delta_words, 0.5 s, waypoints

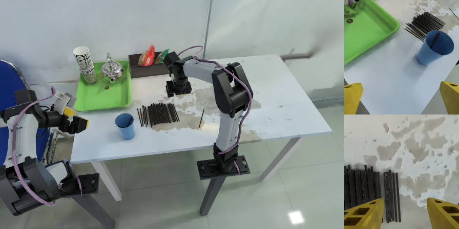R 29 753 717, -6 94 32, 97 -2 24, 51. L -362 678 517, 54 63 56, 80 -16 -58, 94. Camera 851, 0 79 62, 100 -1 0

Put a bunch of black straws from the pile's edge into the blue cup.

R left 21 down 74 away 6 tipaway 0 close 1 L right 26 down 23 near 7 tipaway 11 cw 18 tipright 7
